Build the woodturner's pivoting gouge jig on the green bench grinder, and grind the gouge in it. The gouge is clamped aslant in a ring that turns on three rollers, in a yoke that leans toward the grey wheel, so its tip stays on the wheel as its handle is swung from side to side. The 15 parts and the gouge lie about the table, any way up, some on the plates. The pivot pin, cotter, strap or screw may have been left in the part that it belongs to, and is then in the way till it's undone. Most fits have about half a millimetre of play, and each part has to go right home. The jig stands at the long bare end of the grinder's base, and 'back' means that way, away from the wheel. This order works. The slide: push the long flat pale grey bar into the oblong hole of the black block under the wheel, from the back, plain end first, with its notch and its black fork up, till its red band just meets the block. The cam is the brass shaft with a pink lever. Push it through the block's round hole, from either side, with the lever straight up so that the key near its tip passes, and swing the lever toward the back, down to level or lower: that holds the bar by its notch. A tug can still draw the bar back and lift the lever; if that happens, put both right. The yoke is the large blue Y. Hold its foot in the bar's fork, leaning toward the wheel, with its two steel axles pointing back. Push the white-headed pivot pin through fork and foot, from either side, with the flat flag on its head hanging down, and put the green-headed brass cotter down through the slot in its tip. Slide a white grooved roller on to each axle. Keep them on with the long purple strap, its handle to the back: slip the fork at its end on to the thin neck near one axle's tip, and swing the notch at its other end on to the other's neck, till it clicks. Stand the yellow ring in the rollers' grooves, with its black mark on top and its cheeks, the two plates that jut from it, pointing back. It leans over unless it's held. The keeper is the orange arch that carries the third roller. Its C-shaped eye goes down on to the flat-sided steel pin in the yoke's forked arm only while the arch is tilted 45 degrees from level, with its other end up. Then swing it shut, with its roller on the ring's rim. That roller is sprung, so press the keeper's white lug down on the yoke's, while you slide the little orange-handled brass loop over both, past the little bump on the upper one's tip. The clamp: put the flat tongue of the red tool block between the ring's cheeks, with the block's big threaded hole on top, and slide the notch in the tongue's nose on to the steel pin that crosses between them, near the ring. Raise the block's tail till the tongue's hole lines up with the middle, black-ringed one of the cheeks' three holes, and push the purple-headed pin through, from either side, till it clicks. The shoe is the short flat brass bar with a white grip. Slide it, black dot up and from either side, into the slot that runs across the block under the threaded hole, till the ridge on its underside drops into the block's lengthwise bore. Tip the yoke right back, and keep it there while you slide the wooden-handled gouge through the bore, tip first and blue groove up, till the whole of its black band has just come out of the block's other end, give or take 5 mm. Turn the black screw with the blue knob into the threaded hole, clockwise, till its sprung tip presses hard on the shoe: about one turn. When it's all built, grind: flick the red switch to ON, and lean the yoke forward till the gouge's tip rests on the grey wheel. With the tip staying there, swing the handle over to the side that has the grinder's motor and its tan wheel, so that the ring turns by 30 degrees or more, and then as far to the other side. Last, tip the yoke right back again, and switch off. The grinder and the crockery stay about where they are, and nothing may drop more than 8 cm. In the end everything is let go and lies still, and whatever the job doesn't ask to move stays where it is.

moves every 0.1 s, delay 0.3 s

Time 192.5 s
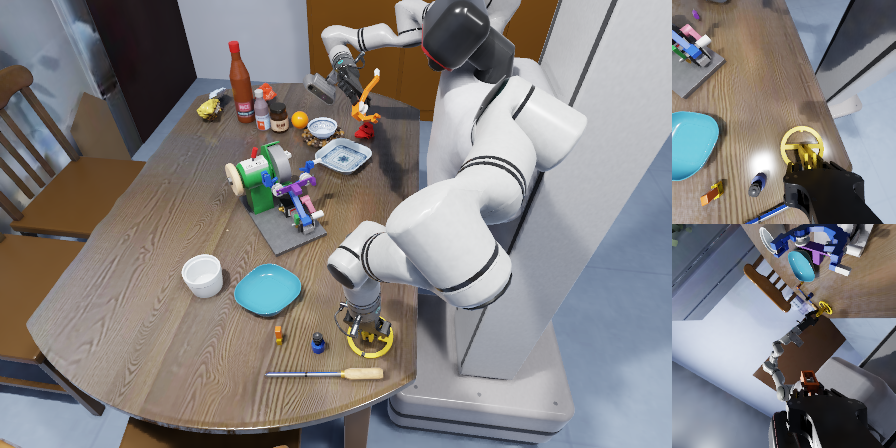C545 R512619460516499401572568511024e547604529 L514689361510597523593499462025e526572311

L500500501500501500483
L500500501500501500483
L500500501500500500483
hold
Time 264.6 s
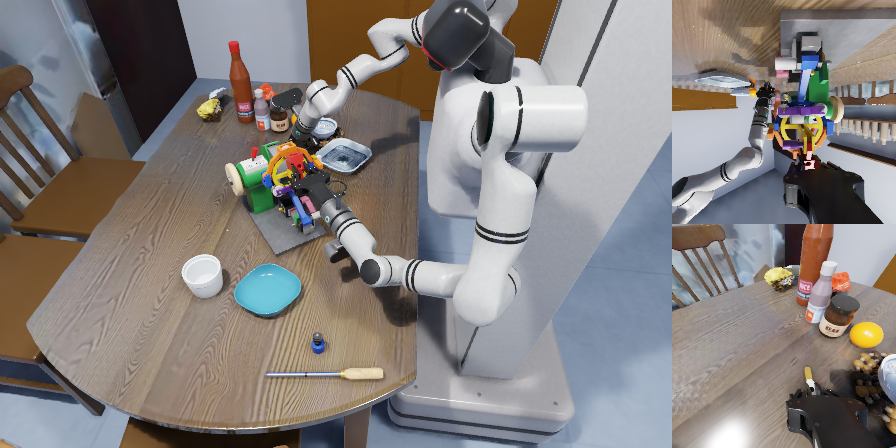C545 R459700528463583543574499567013e533609512 L477648444449491585414498448022e558632346

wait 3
R501489498499499500490
R502478496498498499490
R507472493494496497490
R513472489490494496490
R519469481486491494490
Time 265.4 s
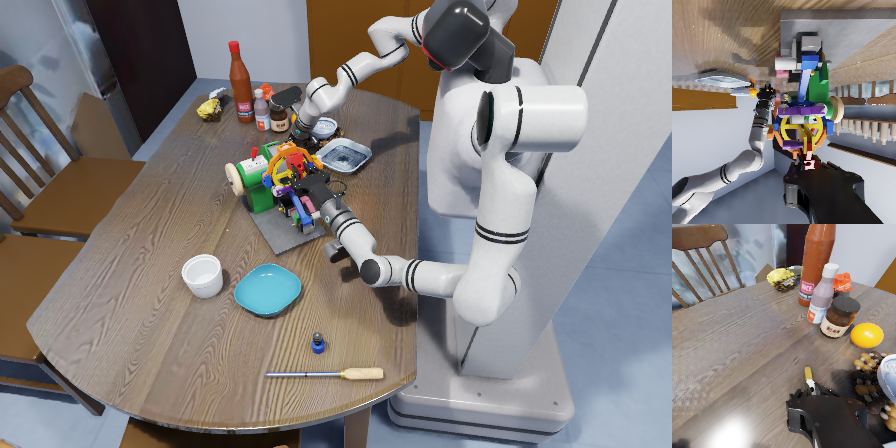C545 R459696526462583540573500568013e534607516 L477648444449491585414498448022e558632346

R523468476483489493490
R524465471482487494490
R526464471482487494490
R525463469482487495490
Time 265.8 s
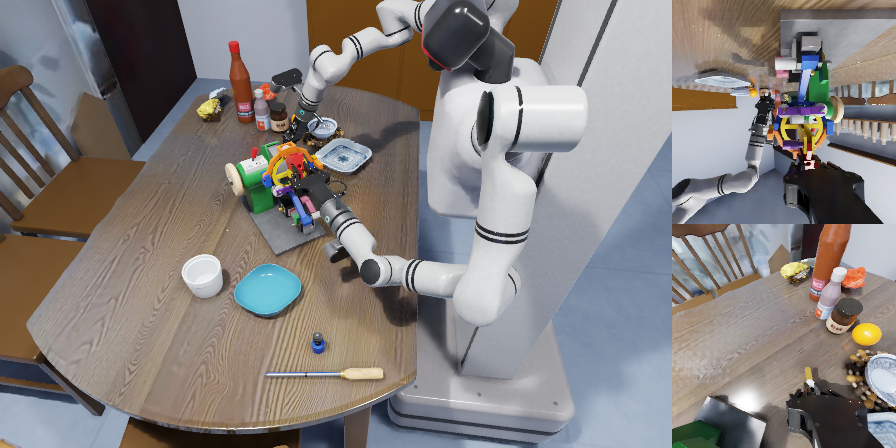C545 R466681514466593513560511579013e540597528 L477648444449491585414498448022e558632346

R524463469483487496490
R524463468484486497490
R523462468484486499490
R522462467484486501490
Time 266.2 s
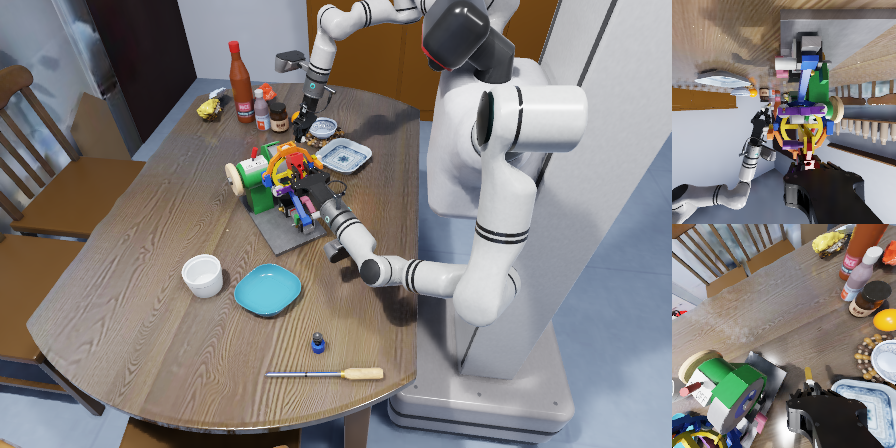C545 R474668502471595486546526585013e546590535 L477648444449491585414498448022e558632346

R522464466485486502490
R521464464486485504490
R520465463487484506490
R517471461489482511490
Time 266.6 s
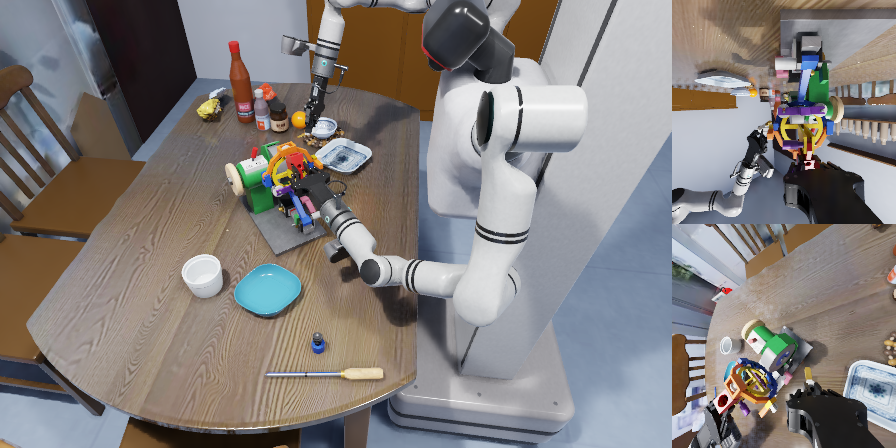C545 R483652487476588459526546585013e551587538 L477648444449491585414498448022e558632346

R515476459491481515490
R508492457496481518490
R502505458501481521490
R497517466505484521490
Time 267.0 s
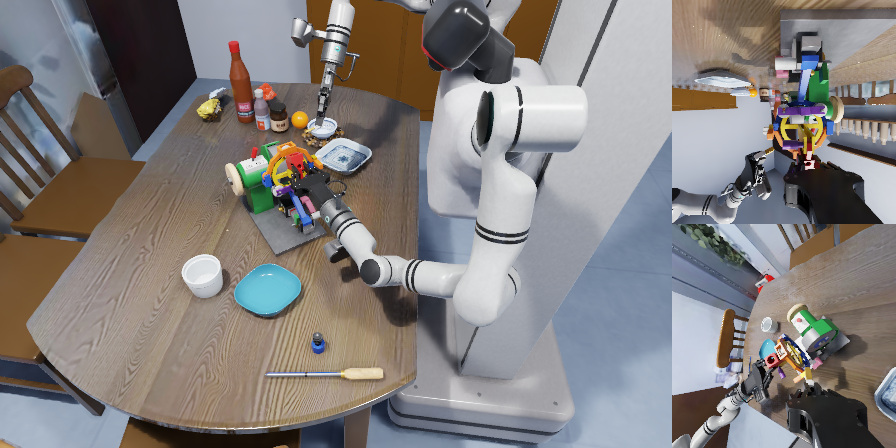C545 R490638469476576439490561579013e555590539 L477648444449491585414498448022e558632346

R494523474508488519490
R494521484507493513490
R495515490505496508490
R497508496502499503490
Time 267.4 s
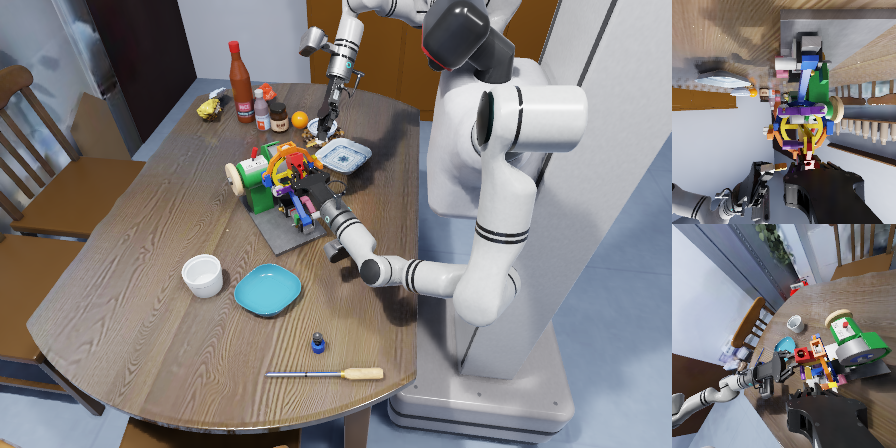C545 R488644457469573439460548578014e556597536 L477648444449491585414498448022e558632346

R499502498
hold
hold
hold
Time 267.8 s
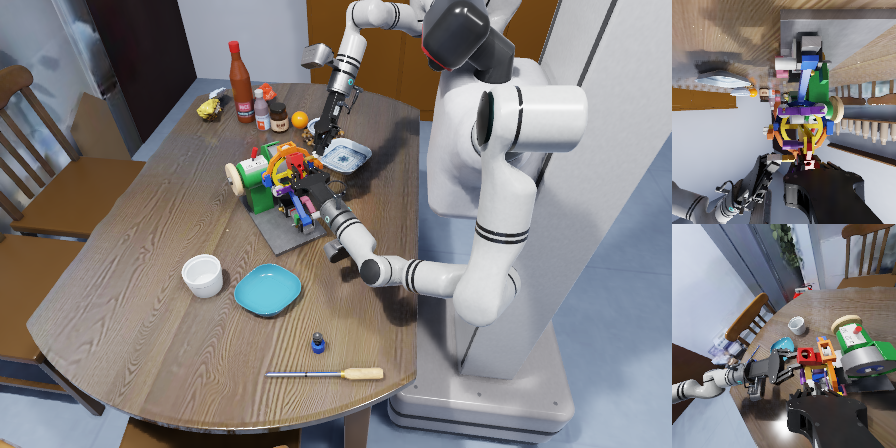C545 R487648455466573441454542578014e555600535 L477648444449491585414498448022e558632346

hold
R499500497499500501490
R497500496498500501490
R498500498
R500501499
hold
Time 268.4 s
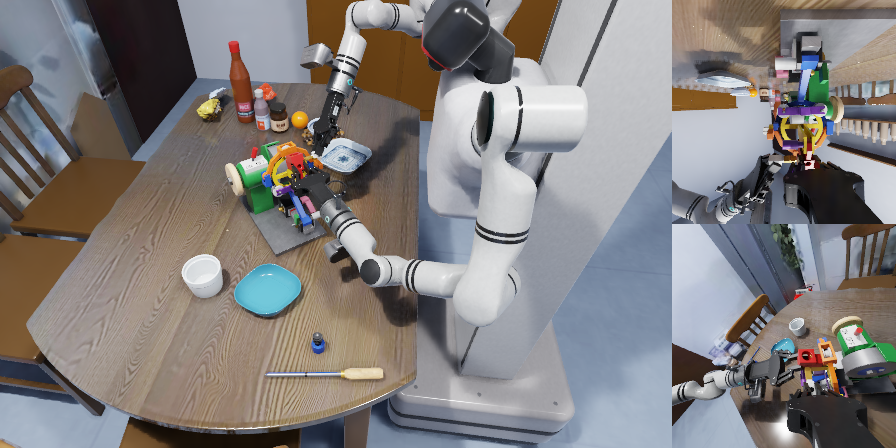C545 R486647454466572440453542577014e555601534 L477648444449491585414498448022e558632346

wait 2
R499501499
R496501498499501500490
R494500497
R495500497
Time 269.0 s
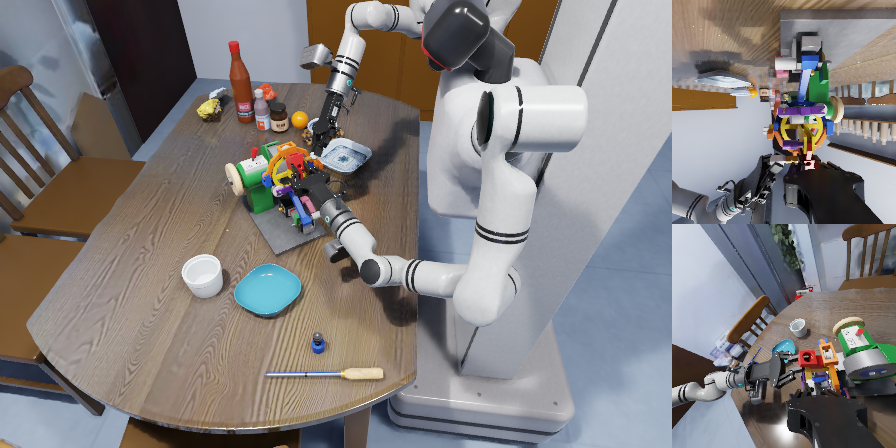C545 R486647454466572439454543577014e555601534 L477648444449491585414498448022e558632346

R495500496
R494500496
R494500496
R494500497
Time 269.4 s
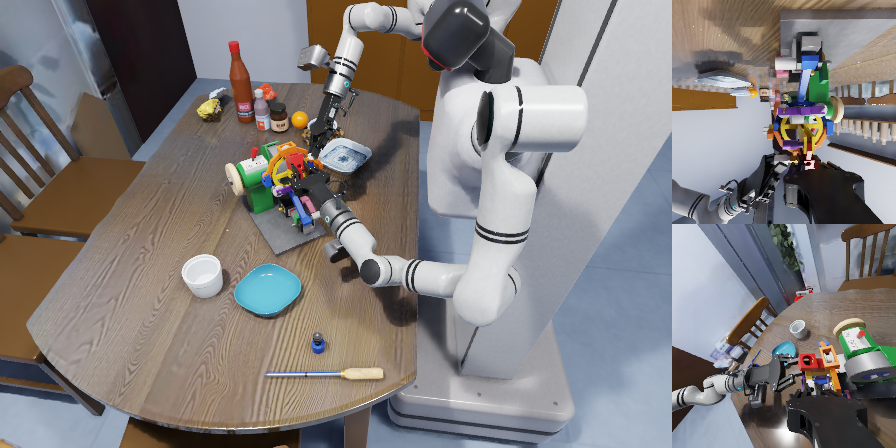C545 R484648452465571439454544577014e553602533 L477648444449491585414498448022e558632346

R494500497
R500500500 L502500502
R500500500 L503500502
R500500501 L503500502
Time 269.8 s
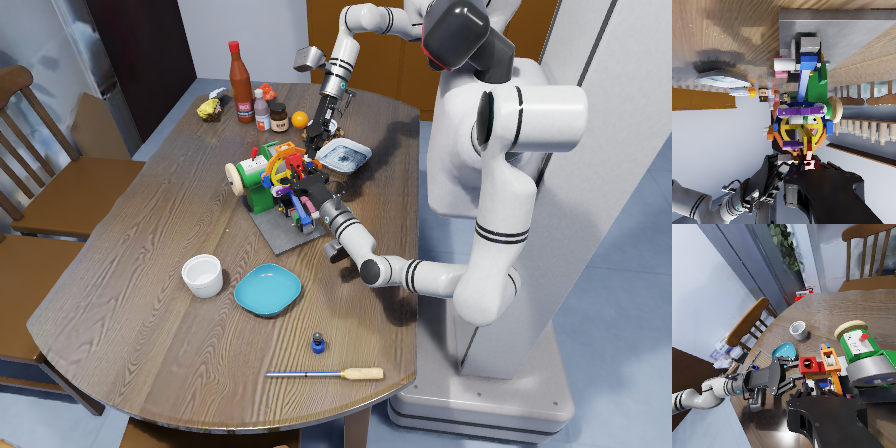C545 R482648451466571439454544577014e552602532 L476648444448491585415499447022e558632346

R500499501 L502500502
R501498502 L502500502
R500498501 L502500502
R500499501
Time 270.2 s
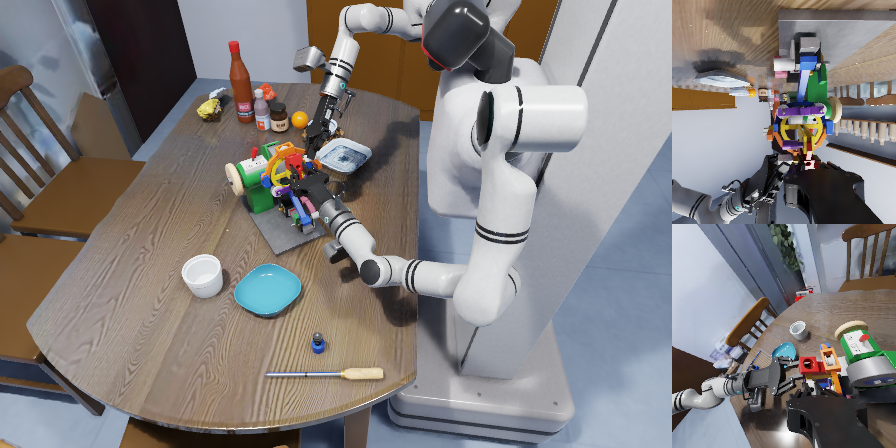C545 R482648451465571439454544577014e551602532 L476648444448491585415499448022e558632346

hold
hold
R499499500
R497499499
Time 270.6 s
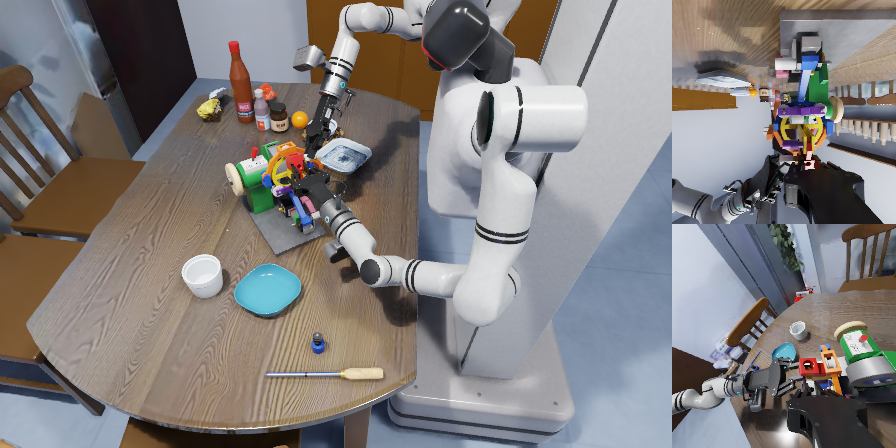C545 R482647452465571439454544577014e551602532 L477648444448491585414498448022e558632346

R495499498
R494500497
R495500497
R497500498
R498500499
hold
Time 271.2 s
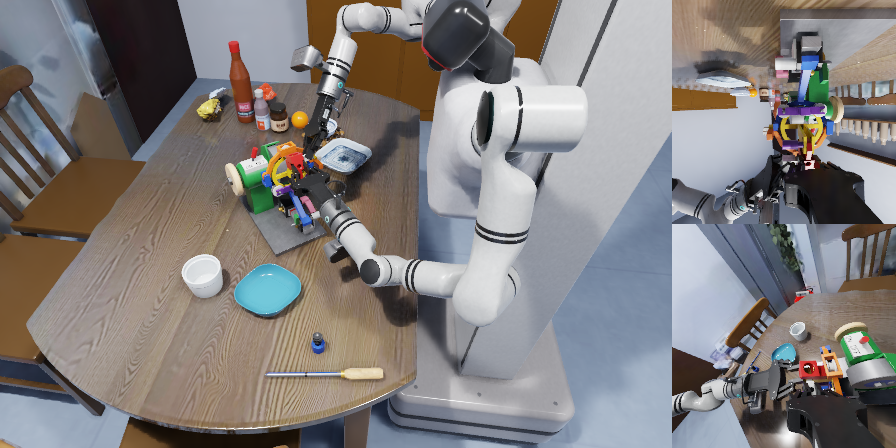C545 R481647451465571439454544577014e550602532 L477648445449491585414498448022e558632346

hold
hold
R500500500500500500514 L500500500499500499514
R500500500500500500509 L500500500499500499508
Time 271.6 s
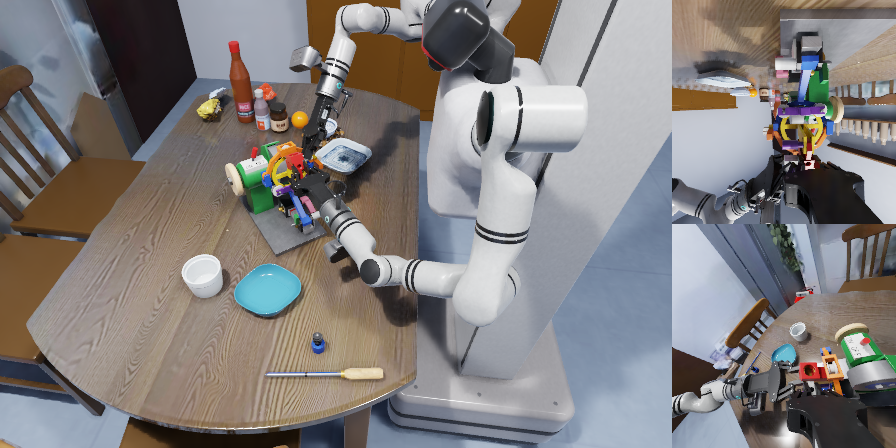C545 R480647451465571439454544577014e549602531 L477648445449492585414499448022e558632346

R500500500500500500506 L500501499500500500506
L500502499
hold
hold
hold
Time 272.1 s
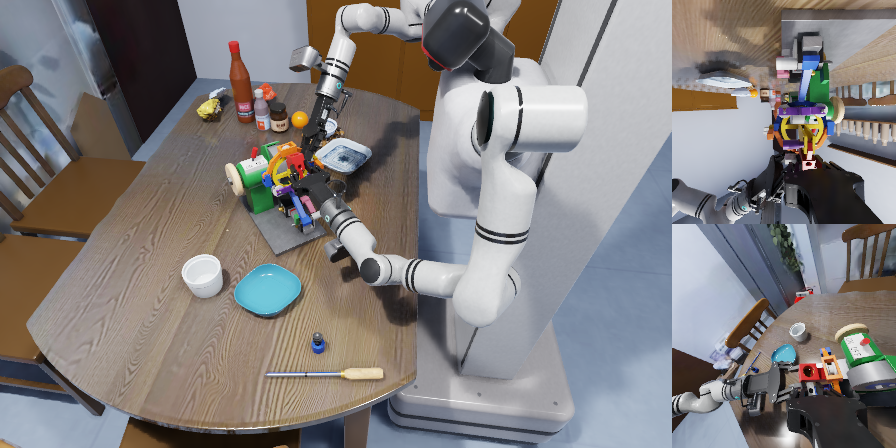C545 R480647451465571439454544577022e549602532 L477649445449492586414499449029e558632346

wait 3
R503492507 L506499490499500500500
R506485514 L512499480499501499500
R506484518501500502500 L517499472495502497500
R506487517 L518495470493503496500
R504493510 L512498480494502498500
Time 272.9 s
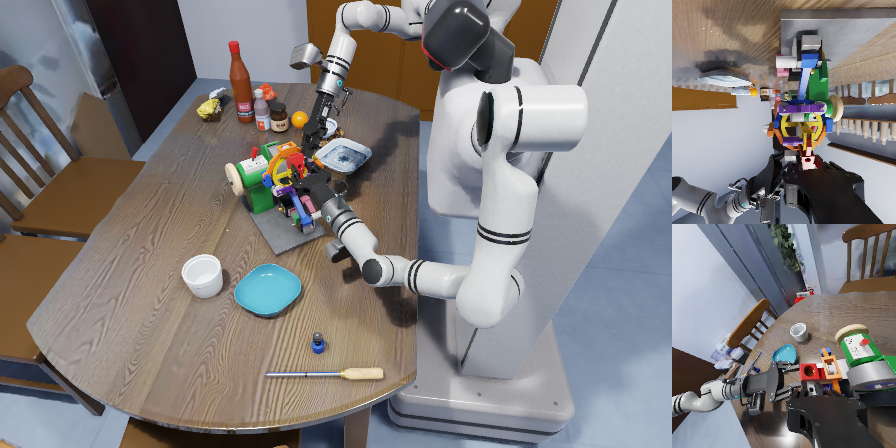C545 R481644453465571439454544577022e551600533 L479647441449492586414499449029e559630342

R502497507501501501500 L511502479492502497511
R502497506 L515496474490503494511
R500496508 L514497471489503495508e505467464
R500498505 L513503468488501495500e507466469
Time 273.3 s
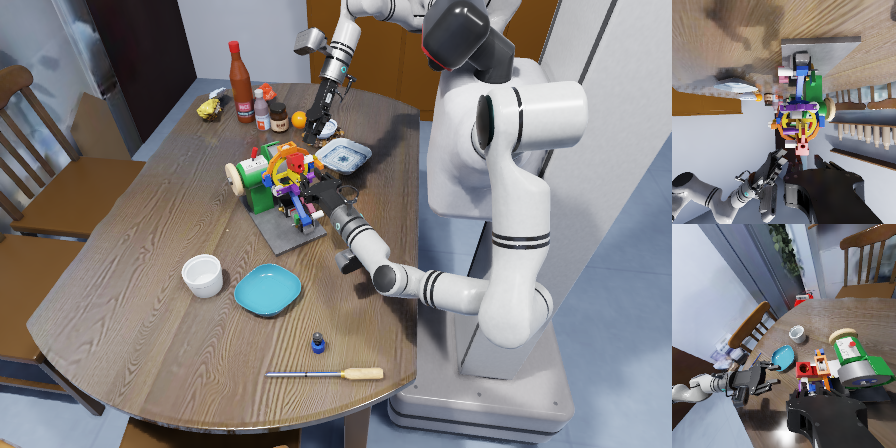C545 R483640457464571439453542577022e553597535 L485645433452501588412499452032e563622329

R501500503 L512506465487500494500
R501501501 L512507465488500493500
L509511465488498494500
L507514463488497494500
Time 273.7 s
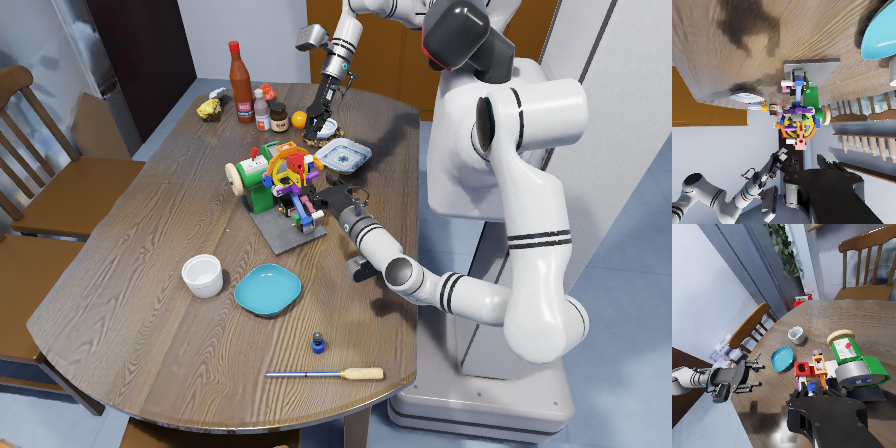C545 R483639458463571440453542578022e554597536 L491643421455518588411500454040e564609317

L506515463488496493500
L505516464488496494500
L504517464488496494500
L504518463489495494500
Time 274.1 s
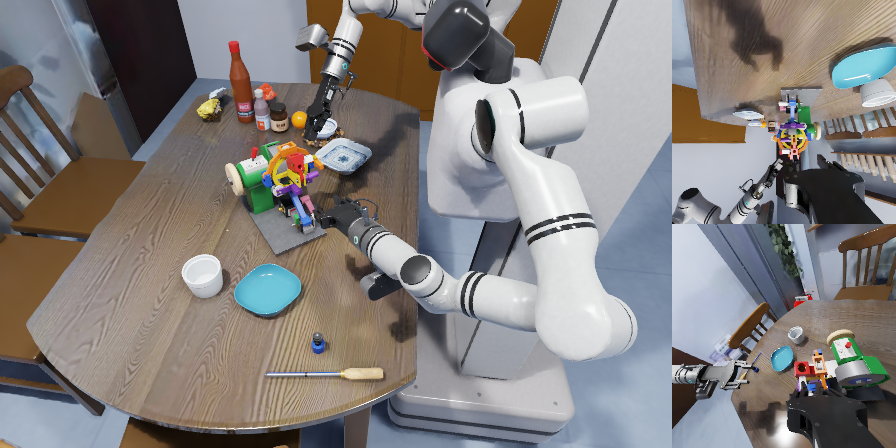C545 R483639458463571440453542578022e554597536 L494647407455535582413501451040e566594308

L502511478493497496500e506486498
L502512478493496496500
L503514472491496497500
L504518464490494495500
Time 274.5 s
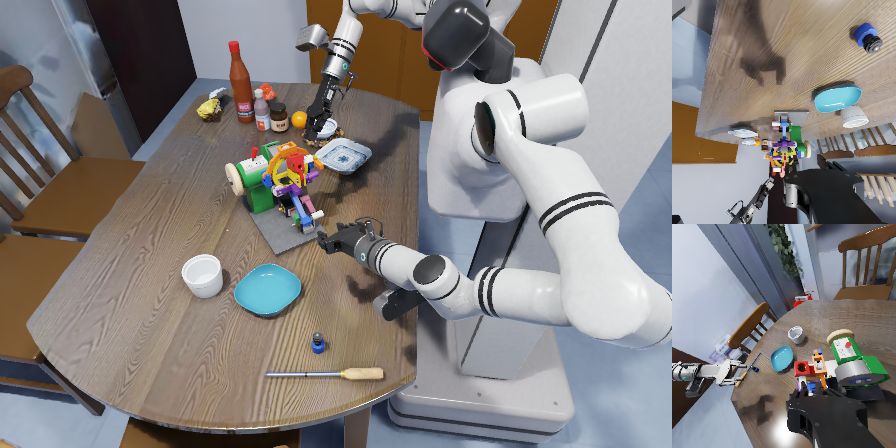C545 R483639458463571440453542578022e554597536 L496653394454549574416501446040e567583305

L502511478494497496500
L502512479494496496500
L502517472492495495500
L502520466490493495500
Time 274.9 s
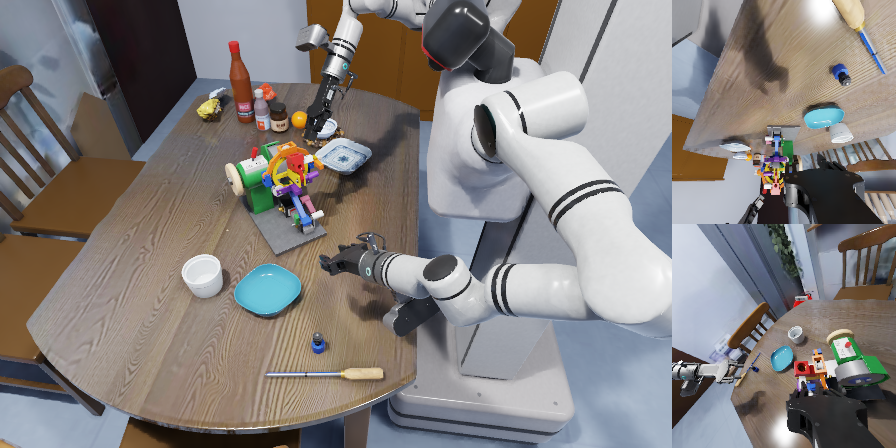C545 R483639458463571440453542578022e555597536 L497659384452560564419499441040e568576304

L500523468491493495500
L499524471492492495500
L497524472493492496500
L495526476494492496500
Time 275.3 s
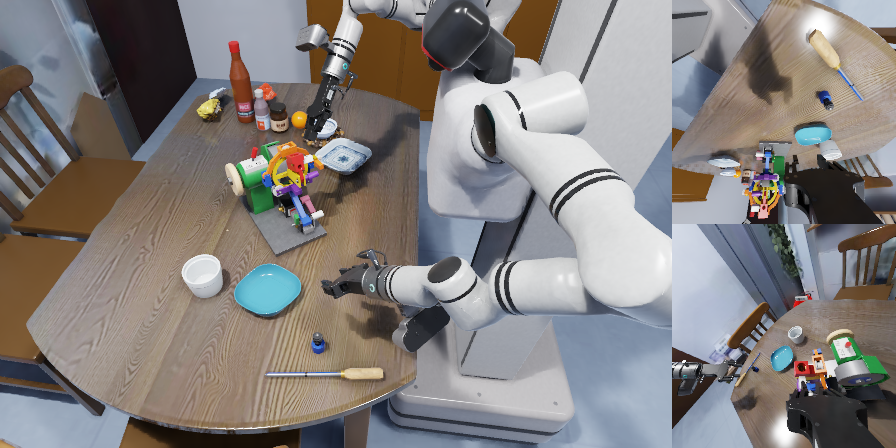C545 R483639458463571440453542578022e555597536 L498666373452569554424498435040e566573304

L493529479495491496500
L492526484496492497500
L494517490498495498500
L495514494499495499500
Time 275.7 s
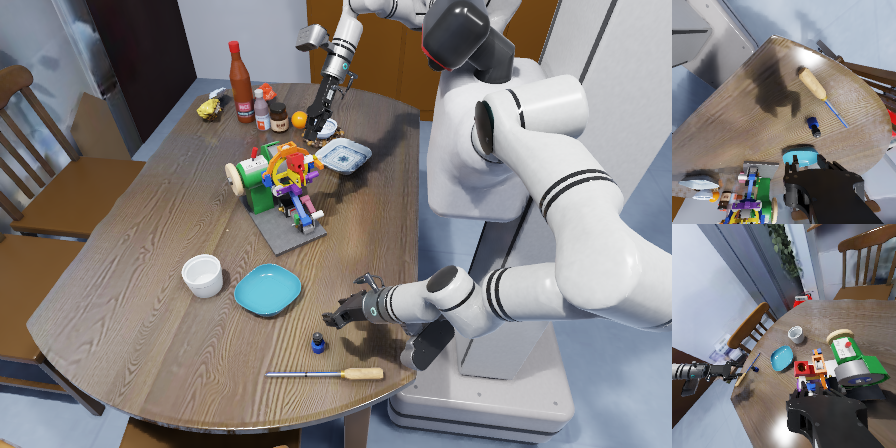C545 R483639458463571440453542578022e555597536 L497677363451577542432496427040e561574304

L495515494499495499500
L496515495499495498500
L495512495499496499500
L496510497
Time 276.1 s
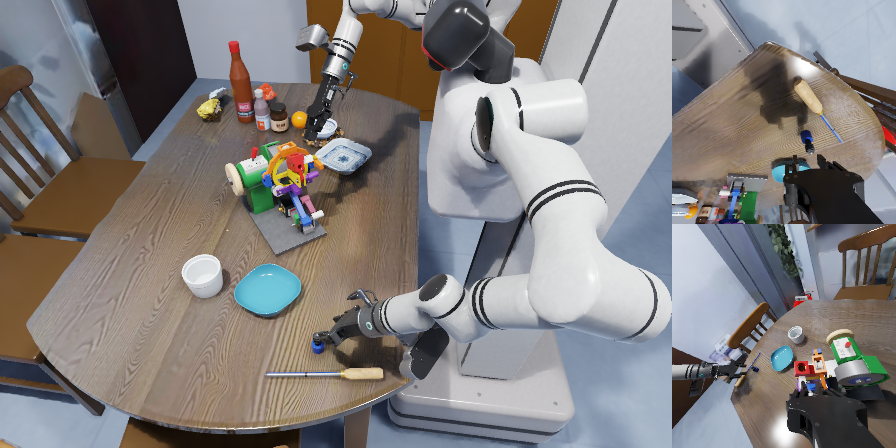C545 R483639458463571440453542578022e555597536 L495684359450579536438496422040e558578304

L498507497500498499500
L498506498e492502501
L497506498499498500500
L497506497498499501500
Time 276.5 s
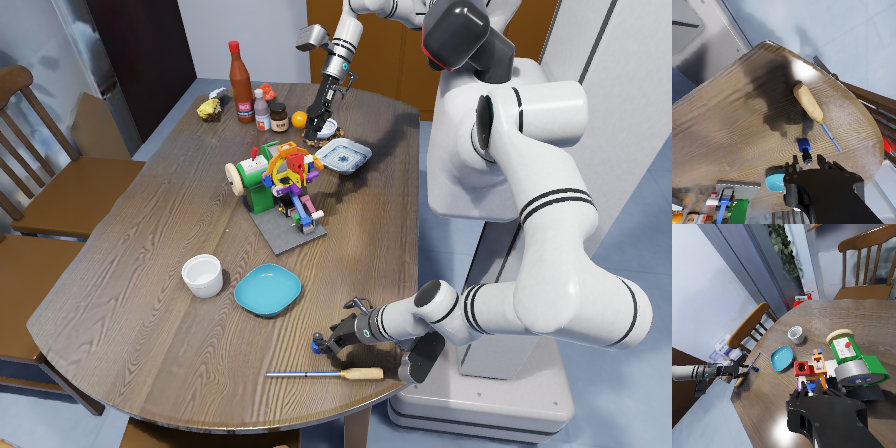C545 R483639458463571440453542578022e555597536 L494689358450580533442497419040e556582304

L498506499500498500500
L498505498
L499503499
hold
